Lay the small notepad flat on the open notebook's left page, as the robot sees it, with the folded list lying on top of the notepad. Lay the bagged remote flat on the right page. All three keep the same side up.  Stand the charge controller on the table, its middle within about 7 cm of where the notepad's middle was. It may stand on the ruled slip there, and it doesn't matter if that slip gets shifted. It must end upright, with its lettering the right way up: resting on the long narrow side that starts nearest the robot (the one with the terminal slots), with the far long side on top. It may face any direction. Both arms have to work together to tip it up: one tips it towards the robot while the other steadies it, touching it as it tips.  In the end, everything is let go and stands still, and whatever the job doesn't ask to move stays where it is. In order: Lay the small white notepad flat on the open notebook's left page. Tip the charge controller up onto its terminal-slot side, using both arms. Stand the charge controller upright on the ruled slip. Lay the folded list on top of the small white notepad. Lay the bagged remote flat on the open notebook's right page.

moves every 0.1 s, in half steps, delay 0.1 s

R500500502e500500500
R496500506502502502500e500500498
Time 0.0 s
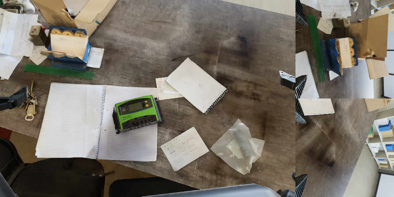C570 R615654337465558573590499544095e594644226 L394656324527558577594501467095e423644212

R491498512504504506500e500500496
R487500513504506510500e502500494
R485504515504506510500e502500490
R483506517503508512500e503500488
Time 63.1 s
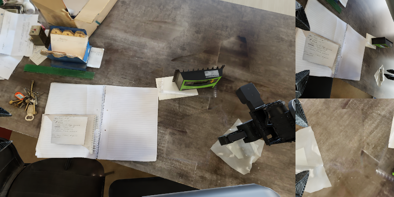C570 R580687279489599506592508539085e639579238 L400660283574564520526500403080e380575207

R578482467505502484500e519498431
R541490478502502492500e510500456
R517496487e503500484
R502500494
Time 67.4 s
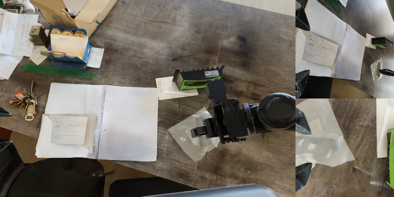C570 R549687285499600509599500513057e624584262 L400660283574564520526500403080e380575207

R440502509498506500490
R439502511500506500490
R440502509500506500490
R438502509500506502490
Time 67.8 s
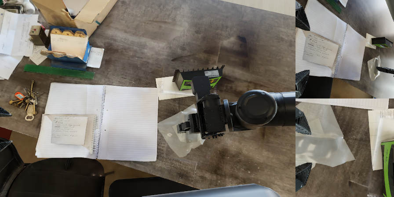C570 R537687288500600509600499508057e615587270 L400660283574564520526500403080e380575207

R438502509500506502490
R440502509500508500490
R440502509498508500490
R438502509498506500490e441504531
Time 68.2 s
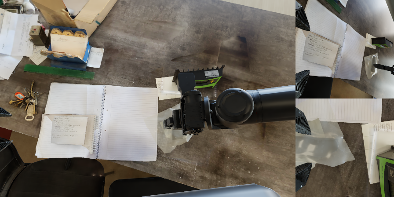C570 R524687291500600508600500501057e604590277 L400660283574564520526500403080e380575207

R437502511500506500490e439500531
R439500513502506500490
R439500513500506500490
R437500511500506500490
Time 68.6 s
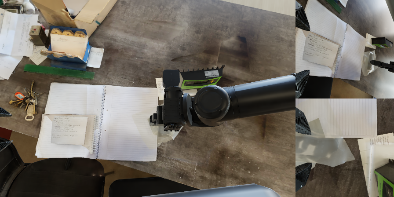C570 R514687293501600509600500496057e594591281 L400660283574564520526500403080e380575207

R437502511500508500490
R438502507500508502490
R438502509500508502490e441504511
R440502509498508500490e438506509
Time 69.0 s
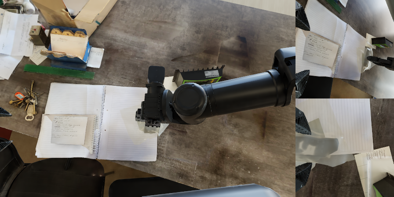C570 R502687296501600508599500489057e582593284 L400660283574564520526500403080e380575207

R439500513500506500490
R442510509500506500490
R448522506500506500490
R466532500
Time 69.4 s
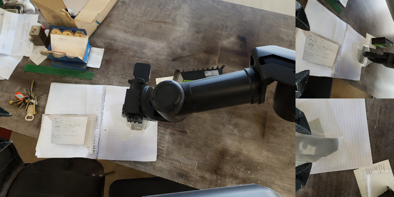C570 R491689299502600509599500485057e572595285 L400660283574564520526500403080e380575207

R482538497
R496536496e492530490
R498528494e496528490
R498520492
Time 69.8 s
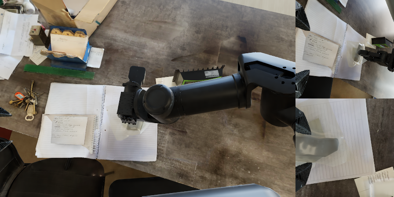C570 R489695299501600509599500484057e568599284 L400660283574564520526500403080e380575207

R498516496
R496506498498500500519
R498498496498500500519
R498488496500500500526
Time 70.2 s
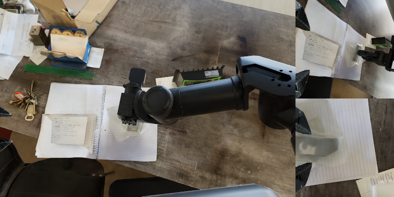C570 R489696299501600508599500484068e568600283 L400660283574564520526500403080e380575207

R498482498500500500517
R500462502500500500509
R500446502
R524436503
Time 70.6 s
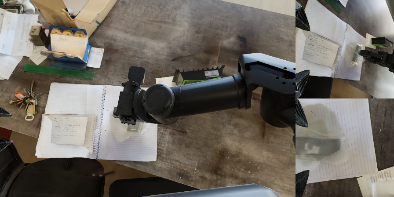C570 R489689298502600508599499484085e571597284 L400660283574564520526500403080e380575207

R550434502
R564434505
R562434505
R562434505
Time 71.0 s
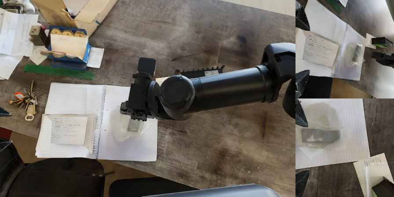C570 R500676298502600508599500485085e582591284 L400660283574564520526500403080e380575207

R562432505
R538458506e538462496
R512486507e512476501
hold
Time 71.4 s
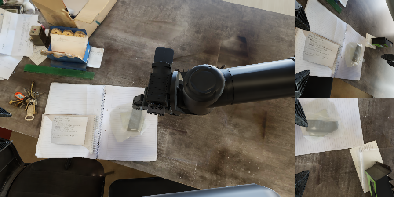C570 R507668298501600508599500484085e590585284 L400660283574564520526500403080e380575207

hold
hold
hold
hold
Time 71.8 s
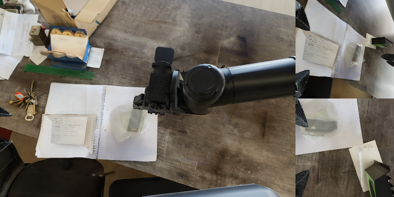C570 R508668298501600508599500484085e590584284 L400660283574564520526500403080e380575207

hold
hold
hold
hold
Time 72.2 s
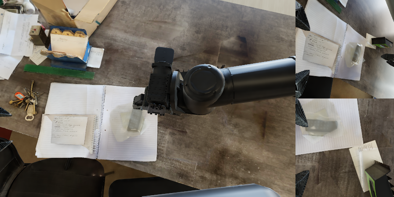C570 R507668298501600508599500484085e590584284 L400660283574564520526500403080e380575207

hold
hold
hold
hold
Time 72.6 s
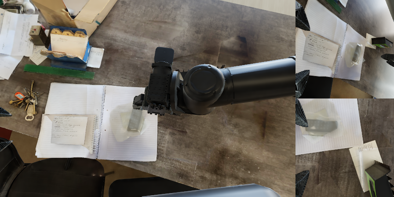C570 R507668298501600508599500484085e590584284 L400660283574564520526500403080e380575207

done
